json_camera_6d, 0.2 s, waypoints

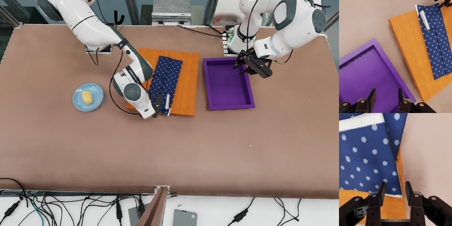R -129 -33 1017, 5 14 99, -23 97 -13, 40. L 341 -214 844, -35 21 91, -79 -59 -17, 40. Camera 1050, -1 -32 -95
{"right": {"position": [-0.129, -0.033, 1.017], "rotation": [0.972, 0.220, -0.076, -0.229, 0.965, -0.127], "gripper": 0.040}, "left": {"position": [0.341, -0.214, 0.844], "rotation": [-0.504, 0.778, -0.376, -0.788, -0.592, -0.170], "gripper": 0.040}}

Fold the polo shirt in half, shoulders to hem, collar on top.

{"right": {"position": [-0.124, -0.033, 1.024], "rotation": [0.968, 0.235, -0.086, -0.244, 0.963, -0.115], "gripper": 0.040}, "left": {"position": [0.341, -0.213, 0.843], "rotation": [-0.507, 0.777, -0.374, -0.784, -0.596, -0.174], "gripper": 0.040}}
